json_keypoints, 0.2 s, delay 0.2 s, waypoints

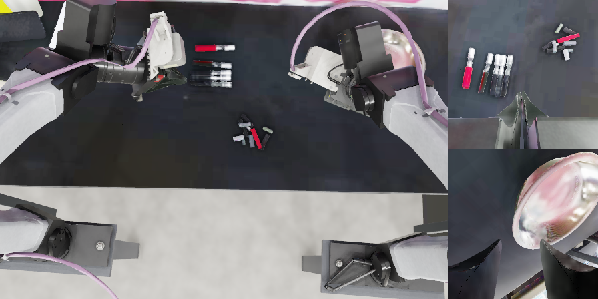R 324 -271 62, 44 -14 -89, 84 -30 46, 43. L 293 88 129, 18 -86 -49, -98 -19 -4, 0. Camera -2 -9 855, 23 2 -97, 7 -100 0
{"right": {"points": [270.8, -253.8, 168.2, 297.6, -261.2, 47.3, 350.2, -279.8, 76.5]}, "left": {"points": [271.4, 190.4, 187.6, 283.3, 85.9, 129.0, 302.9, 89.6, 129.7]}}

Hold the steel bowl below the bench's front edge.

{"right": {"points": [282.8, -262.0, 138.6, 303.7, -271.5, 16.8, 357.0, -290.1, 43.3]}, "left": {"points": [270.8, 190.8, 187.9, 282.6, 86.4, 129.0, 302.2, 90.2, 129.6]}}
